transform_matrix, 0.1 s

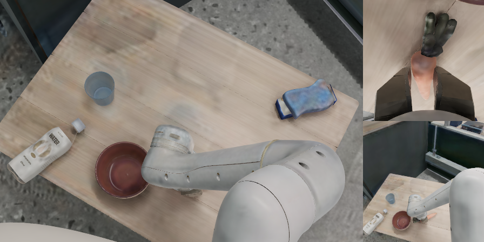R 444 -45 24, 8 -23 -97, 95 31 0, 31. Camera 150 -72 1332, 32 7 -94, 21 -98 0
matrix: -0.304 0.950 0.076 0.444 0.922 0.313 -0.228 -0.045 -0.241 0.000 -0.971 0.024; gripper: 0.031

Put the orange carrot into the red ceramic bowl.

matrix: -0.302 0.951 0.070 0.443 0.923 0.310 -0.228 -0.046 -0.239 -0.004 -0.971 0.026; gripper: 0.000
